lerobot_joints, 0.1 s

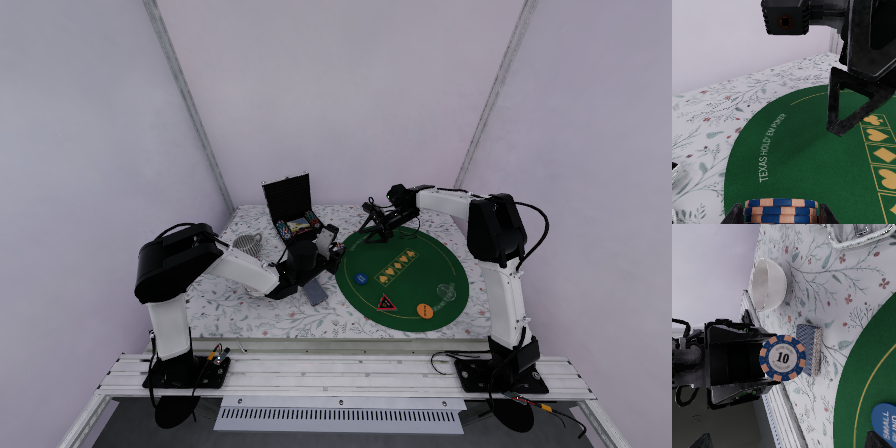R joints 23 126 105 -57 -65 1, 360 -83 158, -27 87 -42, 32 -33 -89, 79. L joints -57 110 50 48 -18 -3, 327 4 136, 78 -60 -19, -61 -79 -1, 38. Camera -162 2 651, 77 2 -64, 1 -100 -1
{"right_j1.pos": 23.1, "right_j2.pos": 125.8, "right_j3.pos": 104.7, "right_j4.pos": -56.9, "right_j5.pos": -65.3, "right_j6.pos": 1.2, "right_grip.pos": 83, "left_j1.pos": -56.7, "left_j2.pos": 109.6, "left_j3.pos": 49.7, "left_j4.pos": 48.4, "left_j5.pos": -18.4, "left_j6.pos": -3.4, "left_grip.pos": 41}

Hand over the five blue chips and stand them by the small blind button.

{"right_j1.pos": 23.5, "right_j2.pos": 126.1, "right_j3.pos": 104.4, "right_j4.pos": -55.8, "right_j5.pos": -66.9, "right_j6.pos": 1.7, "right_grip.pos": 84, "left_j1.pos": -57.1, "left_j2.pos": 109.3, "left_j3.pos": 49.3, "left_j4.pos": 50.8, "left_j5.pos": -16.2, "left_j6.pos": -2.8, "left_grip.pos": 28}
